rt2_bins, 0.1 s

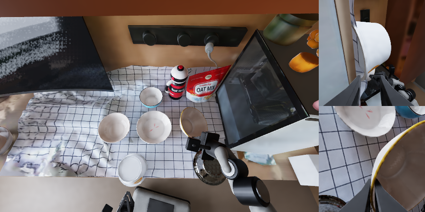R 543 -58 145, 40 53 -75, 89 -4 45, 5. L 255 184 -16, 83 6 55, -54 -9 83, 25. Base. Camera 374 57 695, 47 11 -88, 23 -97 0

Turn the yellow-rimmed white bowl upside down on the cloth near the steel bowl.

0 125 128 130 143 131 127 255 128 128 128 128 128 128 184 128 128 128
